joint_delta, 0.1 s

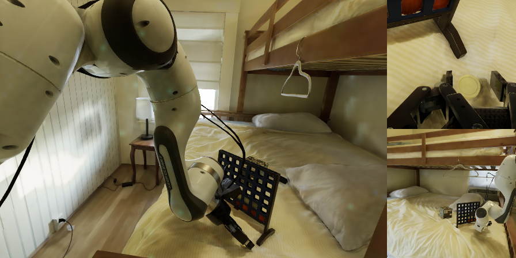R joints 3 37 -14 -122 -94 146 -56, 552 -214 121, 24 -69 -69, -73 -59 34, 52. Camera 32 -293 640, 83 48 -28, 51 -86 4

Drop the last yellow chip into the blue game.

R497488494493475528537485
